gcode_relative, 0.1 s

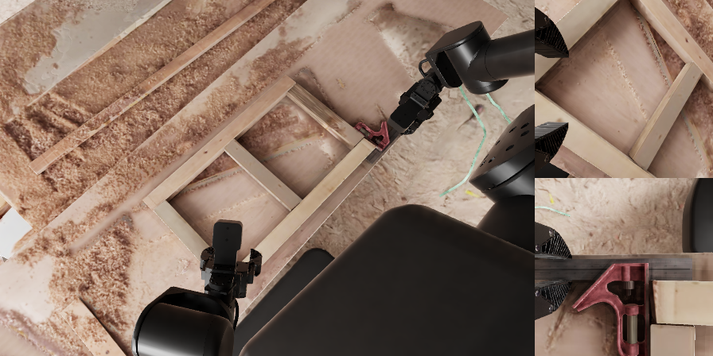R 192 -588 13, 1 0 -100, 100 0 1, 23. L 272 -8 107, 32 -36 -88, -78 -62 -3, 73. Camera 139 22 940, 23 -24 -94, -73 -69 0

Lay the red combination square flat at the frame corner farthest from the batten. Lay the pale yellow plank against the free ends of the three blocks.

T1 G91 G1 X0.4 Y-1.0 Z0.2 A0.0 B0.0 C0.0 S0.0
T2 G91 G1 X5.4 Y16.9 Z3.6 A0.1 B0.0 C4.8 S82.6
